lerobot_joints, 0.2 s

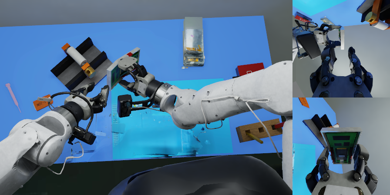R joints -159 80 119 -99 -29 51 -9, 499 48 185, 68 71 -21, 47 -19 86, 81. L joints 19 -21 -12 -127 -175 -18 26, 433 118 245, 58 -55 -60, 60 79 -15, 37. Camera 191 26 1005, 25 -5 -97, -19 -98 0
{"right_j1.pos": -159.2, "right_j2.pos": 79.9, "right_j3.pos": 118.7, "right_j4.pos": -99.1, "right_j5.pos": -28.9, "right_j6.pos": 50.8, "right_j7.pos": -8.8, "right_grip.pos": 68, "left_j1.pos": 18.9, "left_j2.pos": -21.4, "left_j3.pos": -11.7, "left_j4.pos": -126.5, "left_j5.pos": -175.3, "left_j6.pos": -18.4, "left_j7.pos": 26.0, "left_grip.pos": 31}

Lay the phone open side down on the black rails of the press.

{"right_j1.pos": -159.3, "right_j2.pos": 79.9, "right_j3.pos": 118.8, "right_j4.pos": -99.1, "right_j5.pos": -29.0, "right_j6.pos": 51.1, "right_j7.pos": -8.7, "right_grip.pos": 34, "left_j1.pos": 19.2, "left_j2.pos": -23.3, "left_j3.pos": -11.3, "left_j4.pos": -124.8, "left_j5.pos": -174.6, "left_j6.pos": -18.5, "left_j7.pos": 25.7, "left_grip.pos": 30}
